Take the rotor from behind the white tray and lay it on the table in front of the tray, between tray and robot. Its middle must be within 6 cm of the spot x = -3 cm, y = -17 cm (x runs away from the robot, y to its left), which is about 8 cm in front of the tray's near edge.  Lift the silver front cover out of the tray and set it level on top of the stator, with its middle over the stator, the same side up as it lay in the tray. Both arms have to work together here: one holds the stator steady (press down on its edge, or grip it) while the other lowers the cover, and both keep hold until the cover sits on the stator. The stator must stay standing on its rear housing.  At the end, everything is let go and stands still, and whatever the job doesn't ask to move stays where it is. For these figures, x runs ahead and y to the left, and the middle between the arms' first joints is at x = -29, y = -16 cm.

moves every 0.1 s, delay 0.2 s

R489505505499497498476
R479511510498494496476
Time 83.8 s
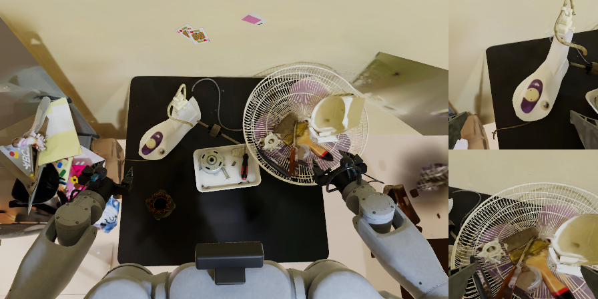C570 R578763339476556579596500528082e622699223 L427768332517560578597502477083e394702211

R470513514497491494487
R468514516496491493500
R469513515497491494500
R469513515497490494500
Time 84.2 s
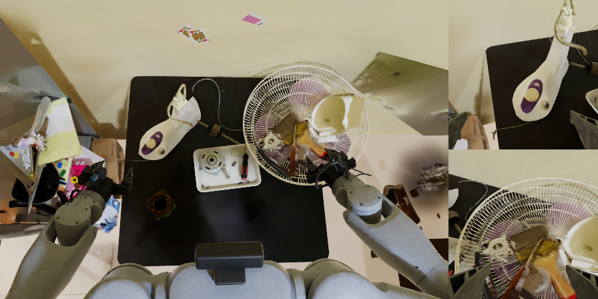C570 R568769343474561575593495536059e625696236 L427768332517560578597502477083e394702211

R469515515497490493500
R468513515497490493500
R467515513496490494500
R467515514497490493500
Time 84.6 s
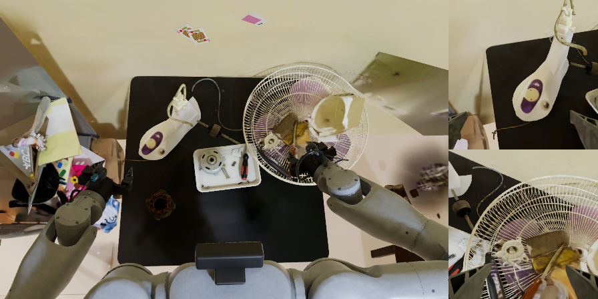C570 R557774349471567569587489547059e624690259 L427768332517560578597502477083e394702211

R469516514497490493500
R468516514497490494500
R468516514497491494500
R469516513497491493500
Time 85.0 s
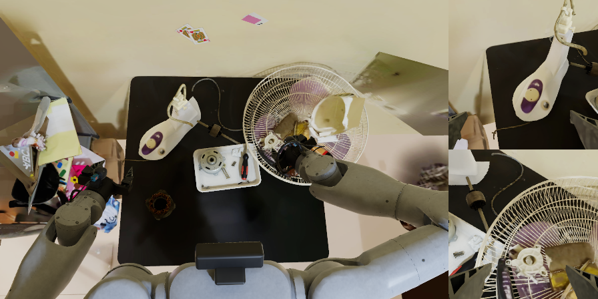C570 R546780354469572563581484557059e618686278 L427768332517560578597502477083e394702211

R469517514497491493500
R469517515496491494500
R469517514496491494500
R470517514497491494500
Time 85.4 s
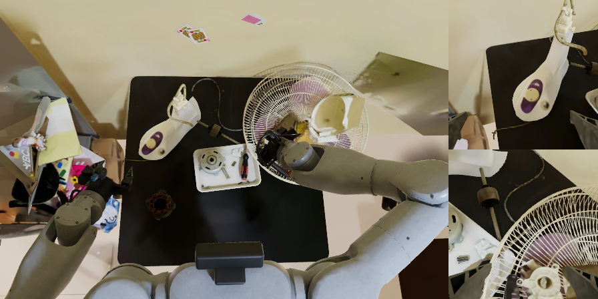C570 R534786360469577556572480567059e607686293 L427768332517560578597502477083e394702211

R470519514497491494500
R471518514497491494500
R471519514497491494500
R473518514497492494500
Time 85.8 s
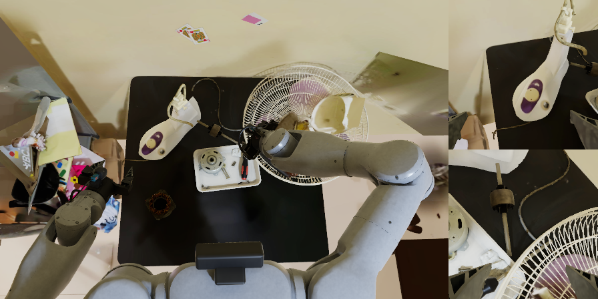C570 R523793365470582548561478576059e593689304 L427768332517560578597502477083e394702211

R476516511498493495500
R481512509499495497500
R485510506499497498500
R488509506499498498500
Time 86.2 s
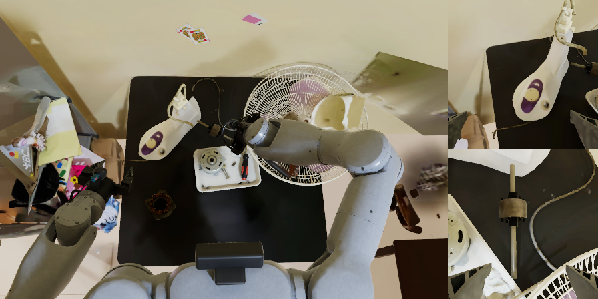C570 R513801371472586542551477583059e580692311 L427768332517560578597502477083e394702211

R490508505
R492506504500498499500
R493505502
R494504502
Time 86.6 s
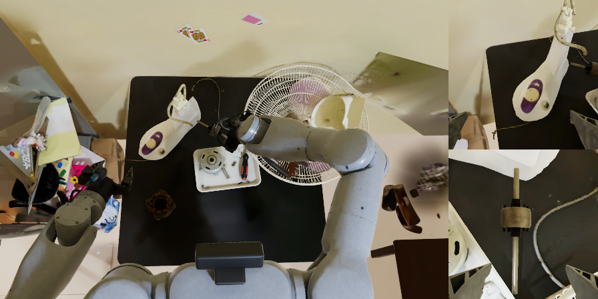C570 R509803373472587540548476584059e575695313 L427768332517560578597502477083e394702211

R495504502
R495503502
R495504502499499499500
R496503501
